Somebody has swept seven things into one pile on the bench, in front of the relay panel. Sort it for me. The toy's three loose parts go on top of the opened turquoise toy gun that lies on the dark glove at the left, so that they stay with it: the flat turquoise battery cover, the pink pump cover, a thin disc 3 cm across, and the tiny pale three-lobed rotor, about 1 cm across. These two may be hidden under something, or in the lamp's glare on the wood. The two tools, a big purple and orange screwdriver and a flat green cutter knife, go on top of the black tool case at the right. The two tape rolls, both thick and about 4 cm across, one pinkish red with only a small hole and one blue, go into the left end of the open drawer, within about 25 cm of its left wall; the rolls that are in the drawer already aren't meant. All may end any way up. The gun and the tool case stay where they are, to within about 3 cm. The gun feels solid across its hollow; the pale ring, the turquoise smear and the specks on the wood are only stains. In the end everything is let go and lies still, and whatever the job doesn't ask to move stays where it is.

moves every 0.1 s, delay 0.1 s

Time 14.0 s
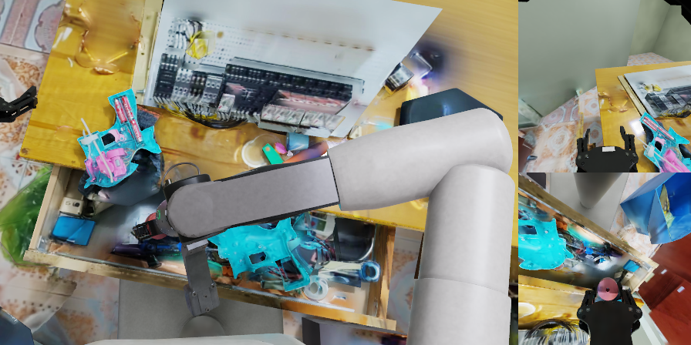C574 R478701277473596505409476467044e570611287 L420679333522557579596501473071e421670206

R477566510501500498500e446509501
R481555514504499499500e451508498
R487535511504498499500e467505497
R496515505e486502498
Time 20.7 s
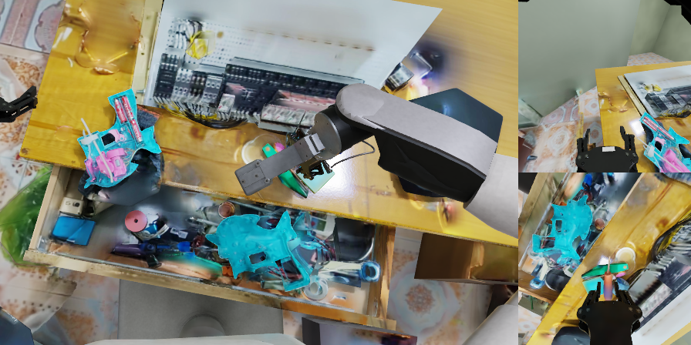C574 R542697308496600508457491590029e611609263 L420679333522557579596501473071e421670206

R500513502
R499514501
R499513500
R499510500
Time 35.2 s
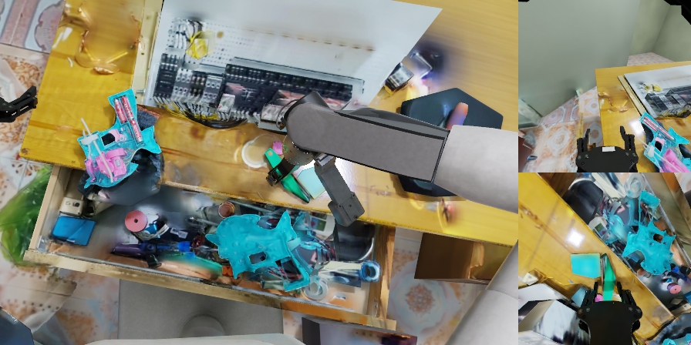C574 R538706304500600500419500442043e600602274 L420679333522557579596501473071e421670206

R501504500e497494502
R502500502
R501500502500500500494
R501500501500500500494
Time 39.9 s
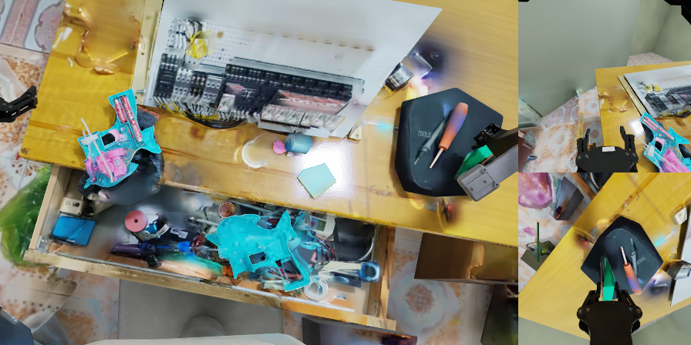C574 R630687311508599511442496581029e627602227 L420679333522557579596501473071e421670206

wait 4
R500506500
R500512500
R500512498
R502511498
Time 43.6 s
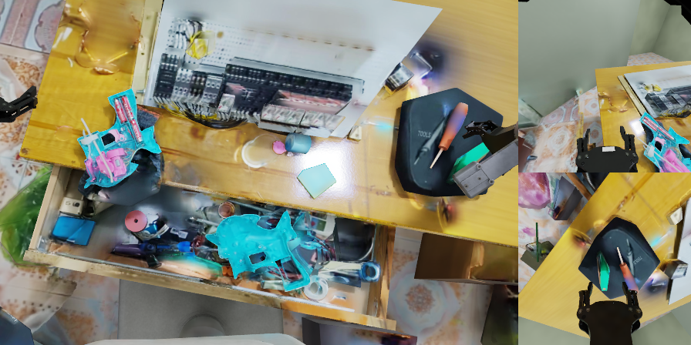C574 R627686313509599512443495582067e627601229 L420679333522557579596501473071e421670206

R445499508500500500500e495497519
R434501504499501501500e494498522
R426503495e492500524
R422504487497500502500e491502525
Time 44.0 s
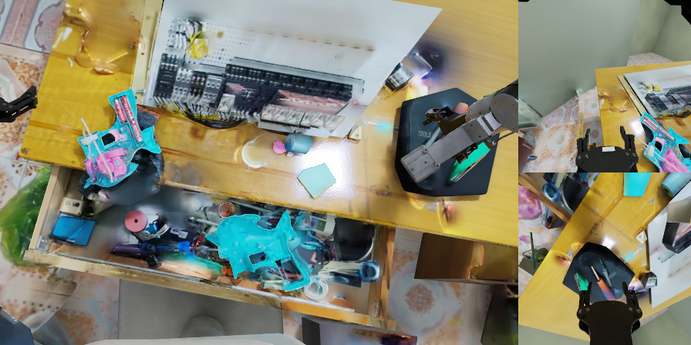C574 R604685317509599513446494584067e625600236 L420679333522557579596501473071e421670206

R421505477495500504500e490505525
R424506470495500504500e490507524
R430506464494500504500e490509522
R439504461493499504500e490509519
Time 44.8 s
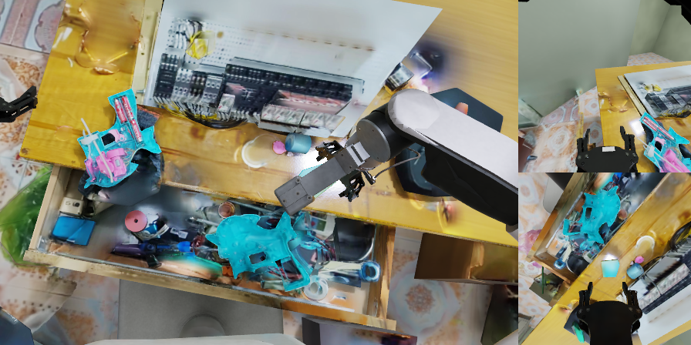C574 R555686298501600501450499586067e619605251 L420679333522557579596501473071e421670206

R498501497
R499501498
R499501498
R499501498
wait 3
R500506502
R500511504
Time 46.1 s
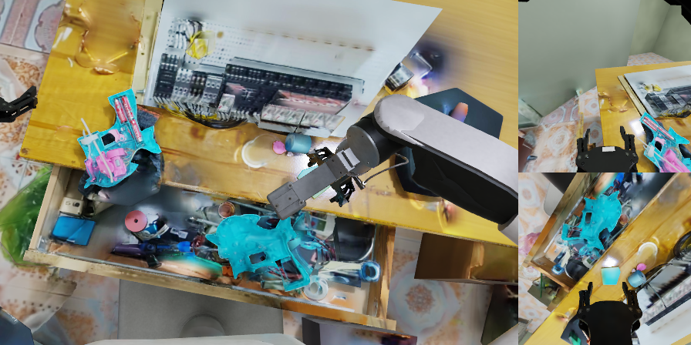C574 R553692297499600500449500586067e618605254 L420679333522557579596501473071e421670206

R502507507
R501511507
R502509505e495494507
R502510504e495492508
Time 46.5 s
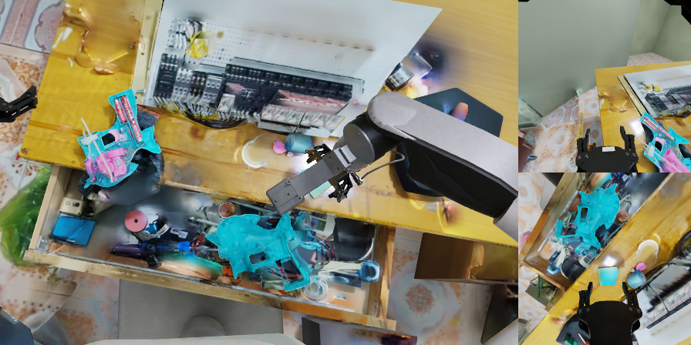C574 R554696299499600500449500586067e617604256 L420679333522557579596501473071e421670206

R502510508
R502508505
R501509503
R501513503
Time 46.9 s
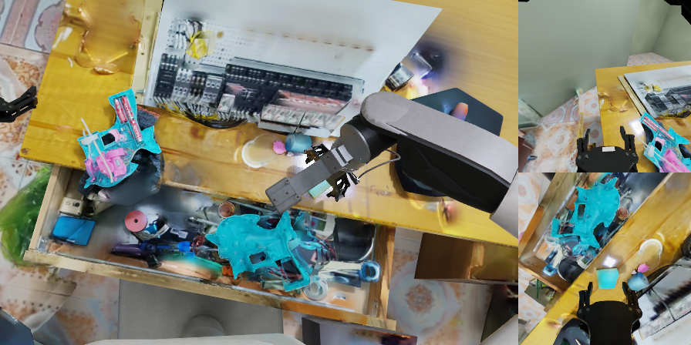C574 R554699301500600500449499586067e615603258 L420679333522557579596501473071e421670206

R502511501e495496506
R502511500e495495506
R502510504
R501508503
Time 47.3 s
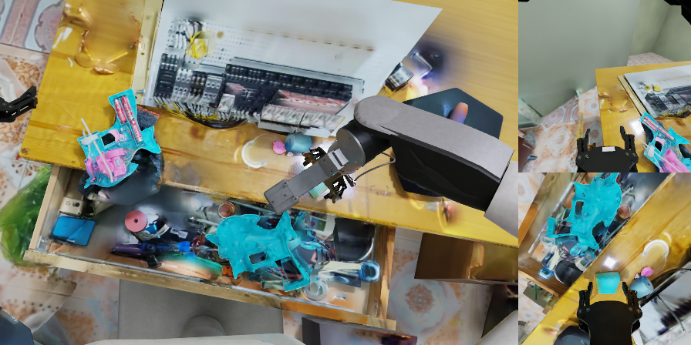C574 R554704301500600500449499586067e614602260 L420679333522557579596501473071e421670206

R501507500
R501507501
R501507501
R501505501
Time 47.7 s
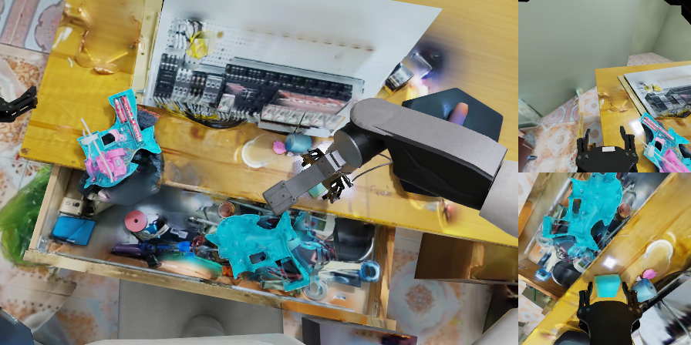C574 R554707301499600500449499586067e613603261 L420679333522557579596501473071e421670206

R501503501
R502501502
R502500502500500499494
R501500502500500500494
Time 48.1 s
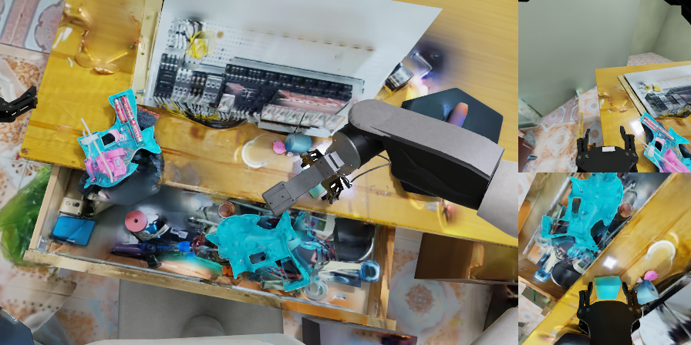C574 R554708301500600500449500586066e613604261 L420679333522557579596501473071e421670206

R501500502500500500488
R501500501500501500488
R501500500500501500488
R501500500500500500488
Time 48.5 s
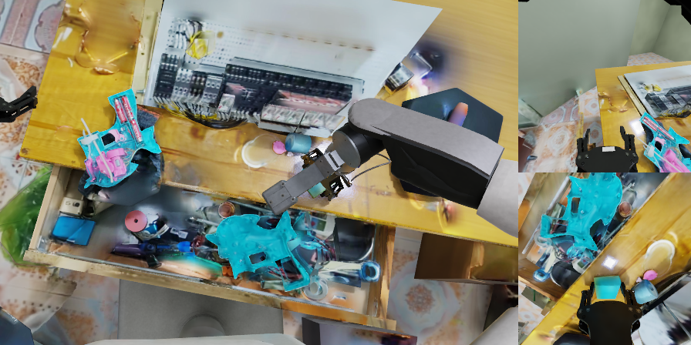C574 R554708301500600500449500586058e613604261 L420679333522557579596501473071e421670206

R501500500500500500494
R501500500500500500494
R500494500500500500494
R500488499500500500504
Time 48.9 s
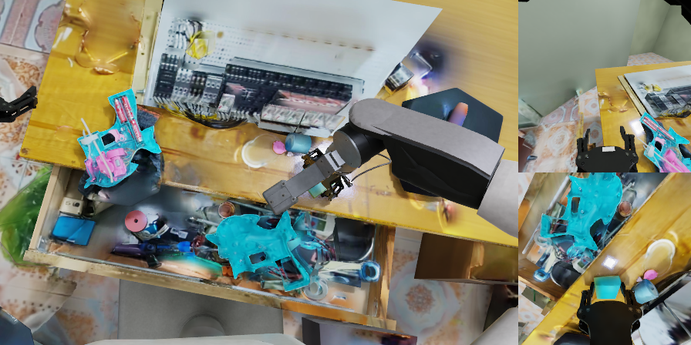C574 R554708301500600500449500586058e613603261 L420679333522557579596501473071e421670206

R498488500
R497488498e500490499
R497487495e501489498
R498489498
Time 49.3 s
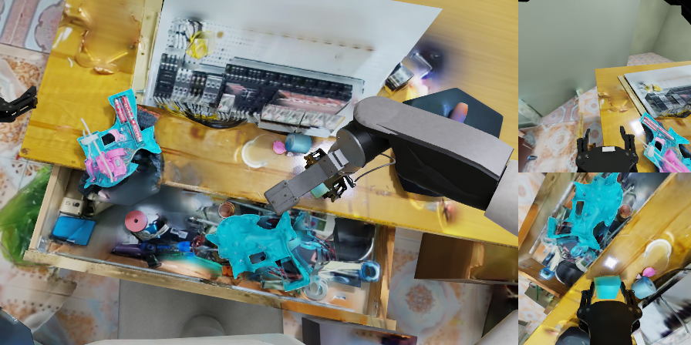C574 R554704300500600500450500586058e614601260 L420679333522557579596501473071e421670206

R498491494
R498490490
R498492492
R498492493
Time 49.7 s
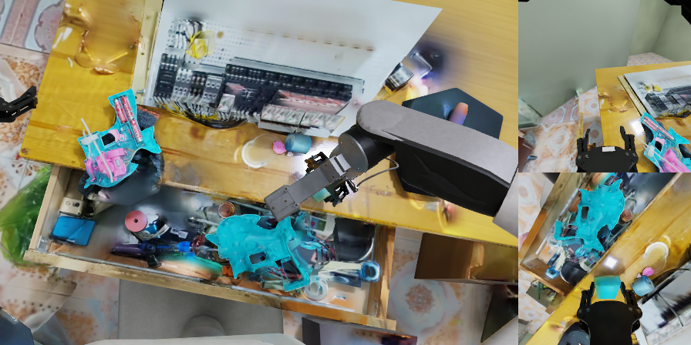C574 R554700297500600500449500586058e615599258 L420679333522557579596501473071e421670206

R498491490
R498493492e500491499
R498493492e500490499
R498490492
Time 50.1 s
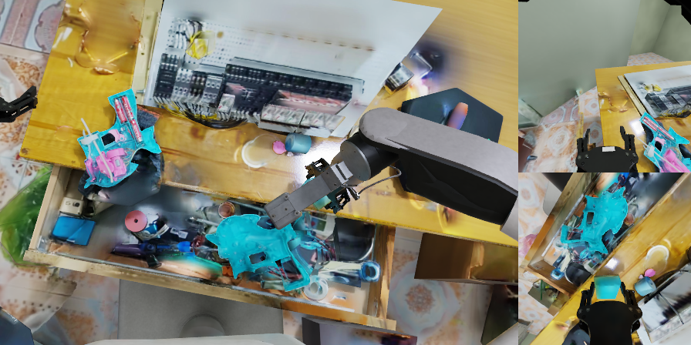C574 R553698294500600500450500586058e616597256 L420679333522557579596501473071e421670206

R497492492
R498496496
R498498499
hold
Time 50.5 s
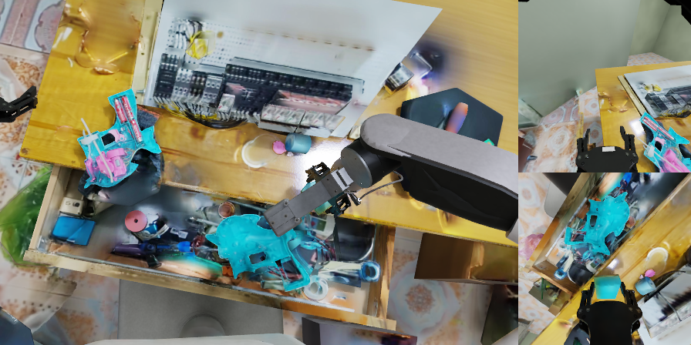C574 R553696292500600500449500586058e616596255 L420679333522557579596501473071e421670206

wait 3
R497499502500497500500e497500504
R490500509502491499500e491500512
R479501519504483498500e483503523
R465502523504474498500e474506532
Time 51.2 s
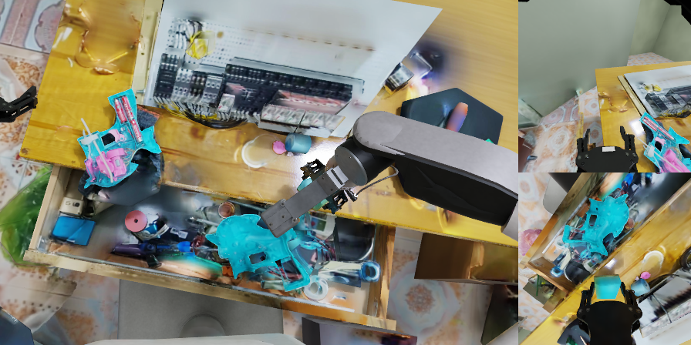C574 R550695294501600502441499581058e613596259 L420679333522557579596501473071e421670206

R450502524505468499500e465511537
R436503522506463499500e457516539
R423503516506460499500e449522539
R411502508506459500500e442528535
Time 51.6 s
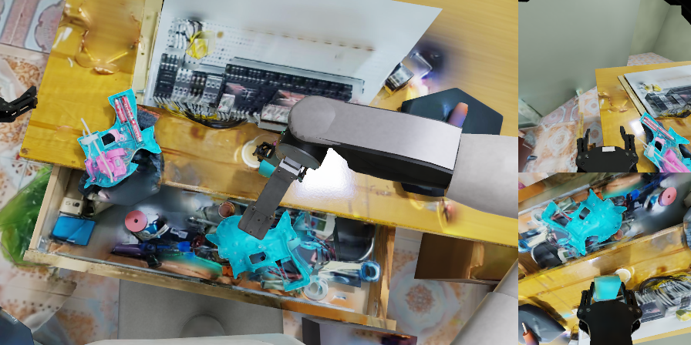C574 R529695305500599512410495543058e599601273 L420679333522557579596501473071e421670206

R403500499506459502500e438533529
R400496490506461503500e437536520
R403493483506465504500e437537512
R409490478506470505500e441535504
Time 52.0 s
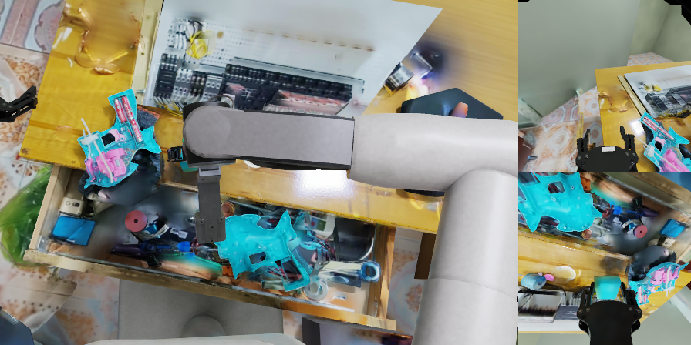C574 R490693308490597521402493484058e575613285 L420679333522557579596501473071e421670206

R420488476505476505500e447531498
R435487477503481505500e456526495
R452489482502487504500e468519494
R472494489501493503500e481511495
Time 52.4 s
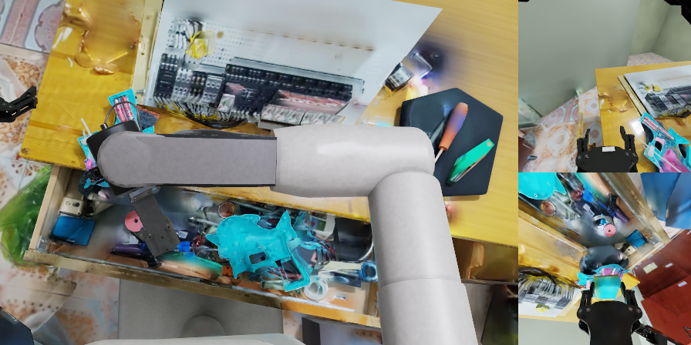C574 R460688301477595523413491452058e556624286 L420679333522557579596501473071e421670206

R489499494e492505498
R498501499
hold
hold
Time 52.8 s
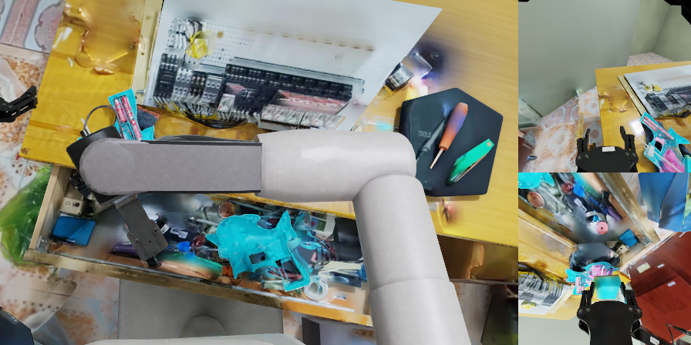C574 R456687299474594523415489448058e552626285 L420679333522557579596501473071e421670206

hold
R500505504
R501509508
R503511510e501485505
R503511511e500479506
R505508516
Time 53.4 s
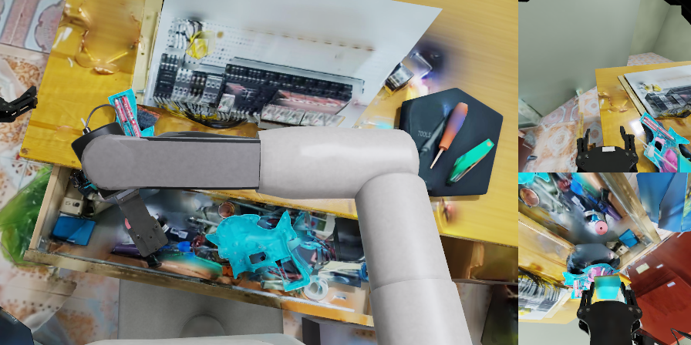C574 R455690301473594521416488448058e552624286 L420679333522557579596501473071e421670206

R504509513
R503506508e499487503
R503506504e498485503
R503504505
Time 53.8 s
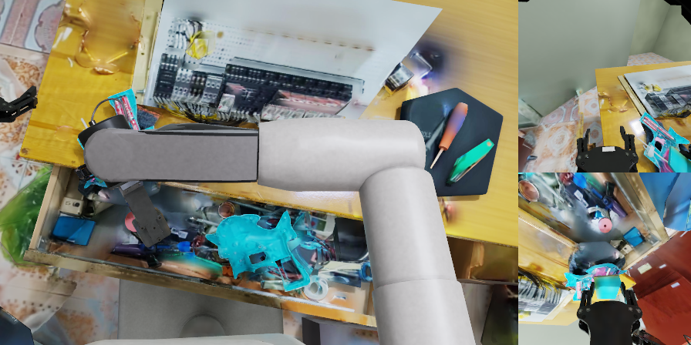C574 R456693304474594522415488448058e552620287 L420679333522557579596501473071e421670206

R501503502
hold
R500500501501500499514
R500500501501500499513
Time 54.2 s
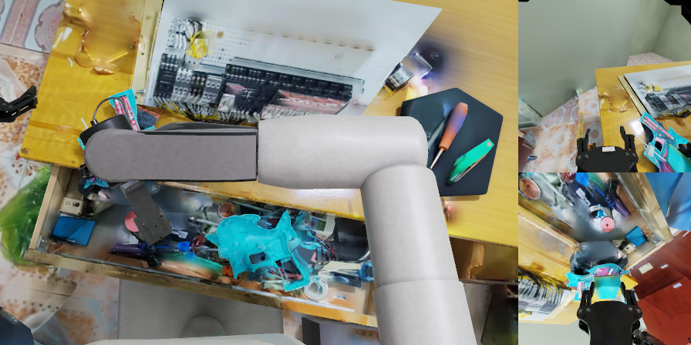C574 R457694305474594522415489448059e552619287 L420679333522557579596501473071e421670206

R500500501500500500509
hold
hold
hold
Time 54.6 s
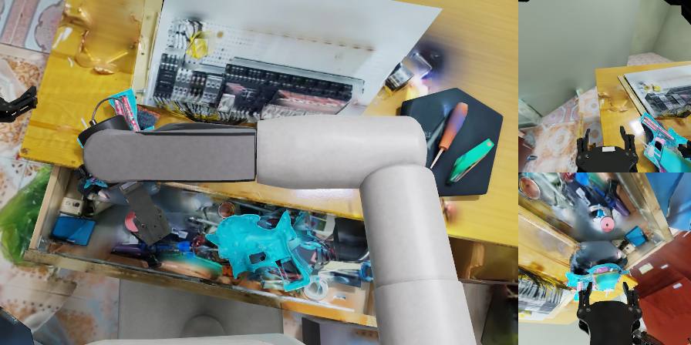C574 R456694305474594523415489448069e552618287 L420679333522557579596501473071e421670206

hold
R501494499
R500488497
R498489497e498484503
R498491494e497482503
R499491491
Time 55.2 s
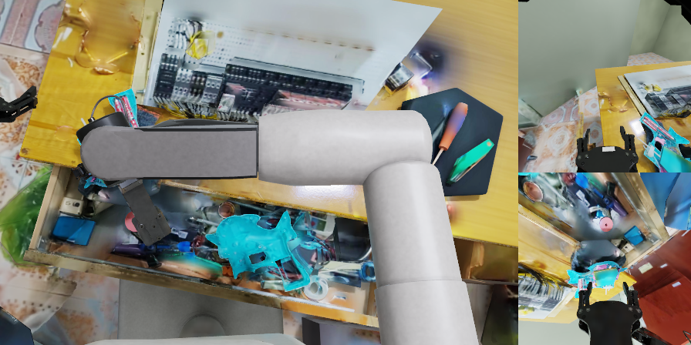C574 R457691304475594522415489449069e552615288 L420679333522557579596501473071e421670206

R498493490
R497494489500499500494
R497492487500500500494e495485501
R496493488500500501488e495482501
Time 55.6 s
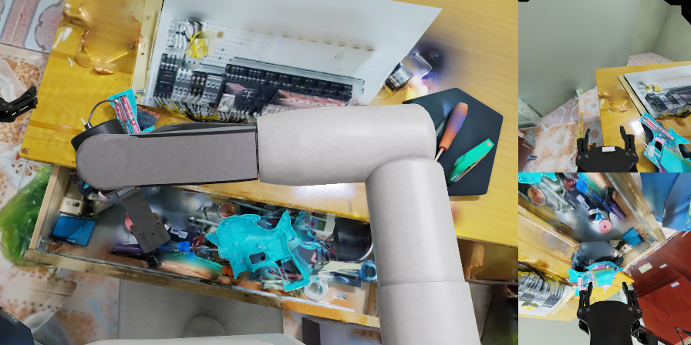C574 R456688301475594523415490449066e551612288 L420679333522557579596501473071e421670206

R498496496501499500488
R500499498500499500491
R499500498
hold
